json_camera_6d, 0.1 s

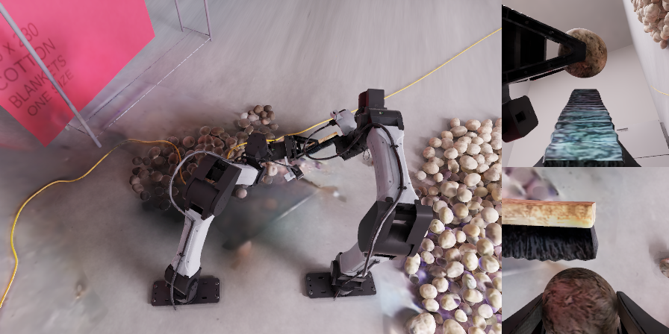R 287 -55 877, -4 18 98, 88 -45 12, 44. L 197 -71 903, 98 -18 -11, 14 19 97, 23. Camera 929, -2 -55 -84
{"right": {"position": [0.287, -0.055, 0.877], "rotation": [-0.465, -0.874, 0.142, 0.885, -0.451, 0.118], "gripper": 0.044}, "left": {"position": [0.197, -0.071, 0.903], "rotation": [0.154, 0.966, -0.210, 0.142, 0.188, 0.972], "gripper": 0.023}}

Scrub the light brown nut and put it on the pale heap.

{"right": {"position": [0.295, -0.050, 0.874], "rotation": [-0.444, -0.884, 0.148, 0.895, -0.431, 0.114], "gripper": 0.000}, "left": {"position": [0.197, -0.071, 0.903], "rotation": [0.154, 0.966, -0.208, 0.142, 0.187, 0.972], "gripper": 0.000}}
